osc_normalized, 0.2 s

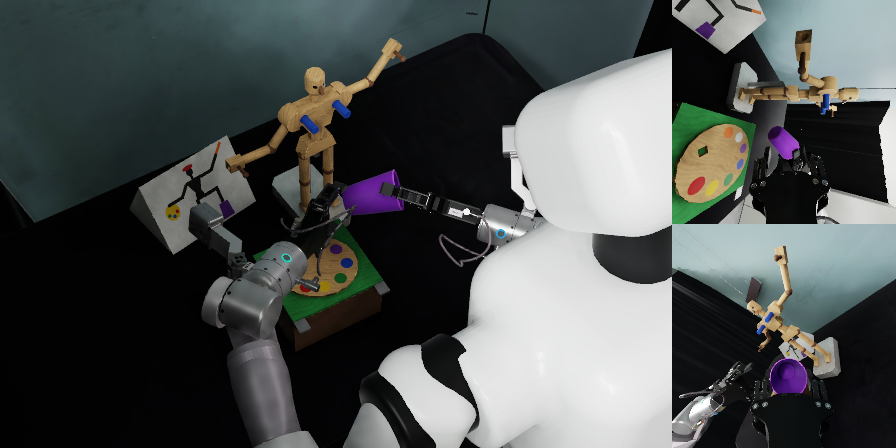R 433 -29 163, 78 63 -3, 38 -50 -78, 63. L 428 79 188, 56 -77 -30, 17 -25 95, 64. Camera -246 435 1118, 55 -29 -79, -46 -89 1

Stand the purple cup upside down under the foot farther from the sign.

[-0.011, 0.104, 0.034, 0.304, -0.121, -0.120, -0.43, 0.000, 0.000, 0.000, 0.000, 0.000, 0.000, -0.78]
